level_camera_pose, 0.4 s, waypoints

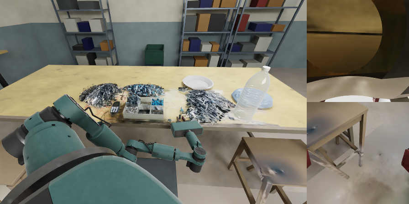R 727 640 71, 60 58 55, 67 2 -74, 86. L 157 562 592, -11 21 97, -99 1 -12, 25. Base. Head 47 36. Camera 574, -1 59 81, 100 1 0
R682660268560558555567502426086 L539641398489521597401501488025 B500500500 E500500

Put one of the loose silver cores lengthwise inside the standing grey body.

L539634398489523597401500488024 E499500
